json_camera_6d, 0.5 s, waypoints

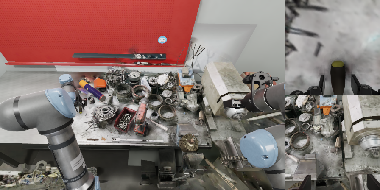R 404 50 660, 2 20 98, 100 3 -3, 87. L -476 108 1159, -1 67 74, -95 23 -22, 46. Camera 959, 1 -67 -74
{"right": {"position": [0.404, 0.050, 0.660], "rotation": [0.035, -0.979, 0.198, 0.999, 0.029, -0.031], "gripper": 0.087}, "left": {"position": [-0.476, 0.108, 1.159], "rotation": [0.316, 0.707, -0.633, -0.949, 0.226, -0.220], "gripper": 0.046}}

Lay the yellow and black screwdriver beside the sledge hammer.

{"right": {"position": [0.404, 0.050, 0.660], "rotation": [0.035, -0.980, 0.198, 0.999, 0.029, -0.031], "gripper": 0.087}, "left": {"position": [-0.476, 0.113, 1.162], "rotation": [0.316, 0.705, -0.635, -0.949, 0.226, -0.221], "gripper": 0.006}}
